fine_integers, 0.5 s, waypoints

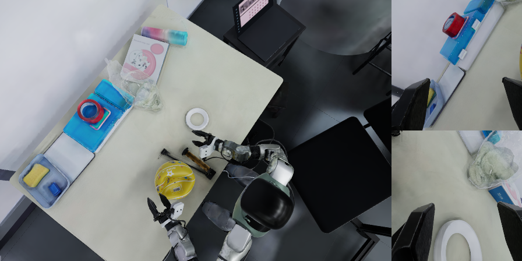R 353 -109 95, 94 18 -30, 35 -52 78, 51. L 320 194 214, 93 -33 -16, -32 -54 -78, 59. Camera 194 104 1284, 14 -20 -97, -82 -58 0
35278,-10904,9497,18674,12110,15127,5133,31951,19395,21424,-17422,12539,-17597,5901

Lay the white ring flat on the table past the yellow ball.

37317,-17786,7956,24044,7084,14254,5078,35668,6632,24459,-21758,8521,-20396,5816
